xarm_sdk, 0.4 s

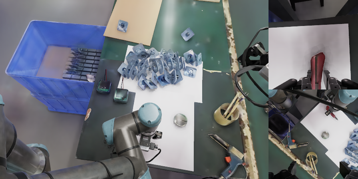R 387 -312 477, 4 -2 -100, 72 70 1, 87. L 326 -63 32, 0 0 -100, 8 100 0, 28. Camera 126 -41 902, 44 7 -89, 15 -99 0
right.set_servo_cartesian([387.0, -312.4, 477.5, 179.4, 2.5, 134.3])
right.set_gripper_position(845)
left.set_servo_cartesian([326.1, -63.1, 32.2, 179.9, 0.0, 175.4])
left.set_gripper_position(270)

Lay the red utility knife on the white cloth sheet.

right.set_servo_cartesian([387.1, -312.4, 477.4, 179.5, 2.4, 134.3])
right.set_gripper_position(850)
left.set_servo_cartesian([324.6, -63.6, 28.3, 180.0, 0.0, 176.4])
left.set_gripper_position(97)
